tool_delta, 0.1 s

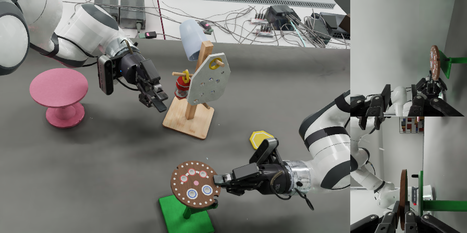R 192 608 326, -99 -1 -14, -2 100 1, 8. L 41 510 481, 56 -2 -83, 1 100 -1, 34. Camera 787, 11 75 65, 99 -14 0

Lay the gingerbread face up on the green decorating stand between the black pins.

R498501498499500501492 L500500500500500500499
